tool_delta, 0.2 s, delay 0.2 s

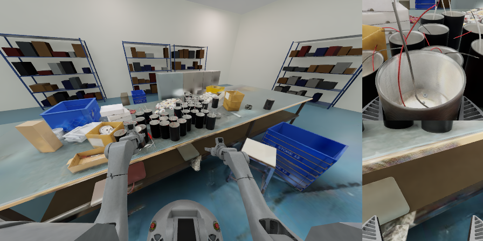R 268 643 625, 3 64 77, 100 -1 -3, 118. L -341 490 609, -32 50 80, 93 0 37, 101. Base. Camera 640, 0 50 86, 100 0 0

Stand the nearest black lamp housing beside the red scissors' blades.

R500500500 L496596492479500512493 B500500500
